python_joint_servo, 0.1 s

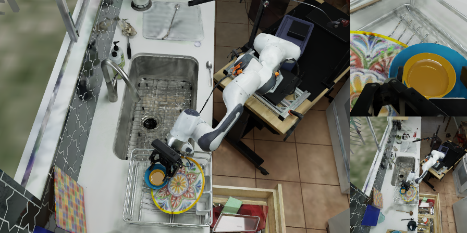R joints 19 60 -25 -54 45 155 155, 947 83 91, 73 12 -67, 11 -99 -5, 80. Camera 1239 505 1464, -35 -37 -86, -74 68 1
arm.servo_j([0.334, 1.039, -0.444, -0.947, 0.788, 2.705, 2.713])
arm.gripper.move(0.080)

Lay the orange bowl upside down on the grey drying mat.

arm.servo_j([0.291, 1.110, -0.429, -0.826, 0.797, 2.660, 2.733])
